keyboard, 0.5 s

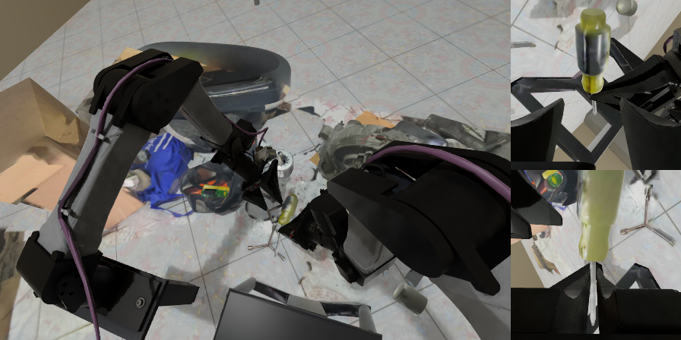R -14 620 157, -56 67 49, 57 74 -36, 6. L -44 604 233, 66 63 -40, 69 -72 -1, 64. Camera 821, -13 86 49, 99 15 0

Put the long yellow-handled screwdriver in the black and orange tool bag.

R> x6 L> d22 f24 s11 k1 e3 j1
